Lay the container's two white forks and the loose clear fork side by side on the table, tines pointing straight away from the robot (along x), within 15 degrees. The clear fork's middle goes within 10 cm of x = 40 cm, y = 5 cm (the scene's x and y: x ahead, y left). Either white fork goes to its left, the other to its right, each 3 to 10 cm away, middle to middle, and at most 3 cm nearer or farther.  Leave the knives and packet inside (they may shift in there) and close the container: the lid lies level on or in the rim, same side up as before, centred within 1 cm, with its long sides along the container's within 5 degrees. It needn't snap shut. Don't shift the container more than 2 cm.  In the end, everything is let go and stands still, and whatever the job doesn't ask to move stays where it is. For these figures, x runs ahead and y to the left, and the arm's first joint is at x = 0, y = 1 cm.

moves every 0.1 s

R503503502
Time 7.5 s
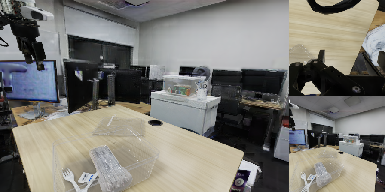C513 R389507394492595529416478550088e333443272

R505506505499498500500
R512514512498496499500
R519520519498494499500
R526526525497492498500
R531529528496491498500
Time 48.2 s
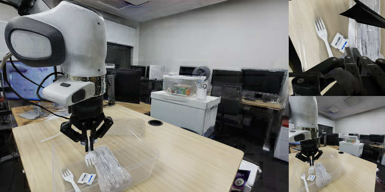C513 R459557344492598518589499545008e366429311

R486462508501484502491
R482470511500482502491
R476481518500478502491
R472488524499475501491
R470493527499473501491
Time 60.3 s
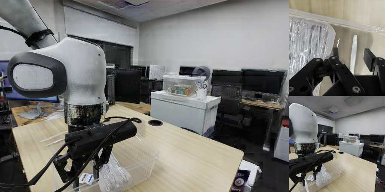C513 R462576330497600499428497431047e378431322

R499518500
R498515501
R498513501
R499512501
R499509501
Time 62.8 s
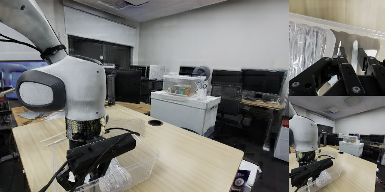C513 R462584329497600497428496431022e383435331

R499500501500501500473
R499500501500501500483
R499500501500501500491
R499500501500501500491
R499500501500501500491
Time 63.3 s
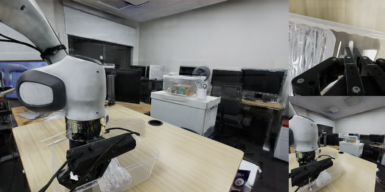C513 R462584329497600497428496431009e383435331

hold
hold
hold
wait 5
R500495499
R500491500501500499491
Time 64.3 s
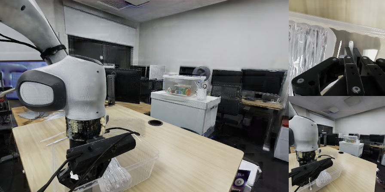C513 R462584330497600497427496431009e383434330

R501478501502501498491
R502466502503502498491
R501456503503505498491
R498450505504508499491
R496447505505511500491
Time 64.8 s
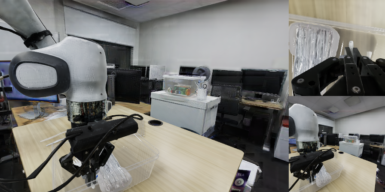C513 R465573331501600497424499435009e376431320

R496446505504512501491
R497446503503513501491
R500446501502513501491
R497452503501514501491
R493458505500514501491
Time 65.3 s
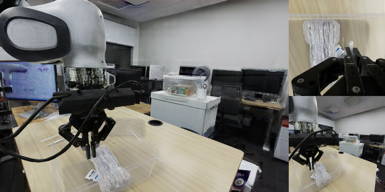C513 R464556334501600501414501449009e366429303

R484469510499514501491
R478477514498514501491
R471486518498513501491
R465494521498513501491
R461498522499513501491
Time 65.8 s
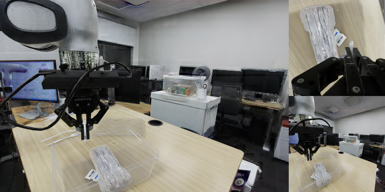C513 R456549343501600501406501465009e359430297

R459500522499514501491
R459500521499514501491
R460499521498514501491
R461499521498514501491
R461499521498514501491
